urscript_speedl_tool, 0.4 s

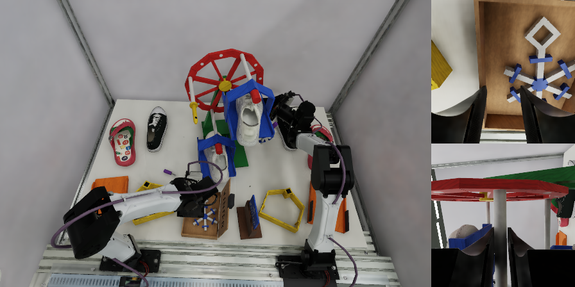R 184 679 671, -78 -12 62, -17 98 -3, 14. L -66 892 296, -1 95 32, 100 2 -3, 40. Camera 931, 2 82 57, 100 -3 0

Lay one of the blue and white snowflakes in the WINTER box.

speedl(in_tool([-0.003, -0.004, 0.001, 0.01, -0.04, -0.02]), a=5) # right
rq_move(255) # right
speedl(in_tool([0.015, 0.004, -0.037, -0.01, 0.00, 0.00]), a=5) # left
rq_move(201) # left
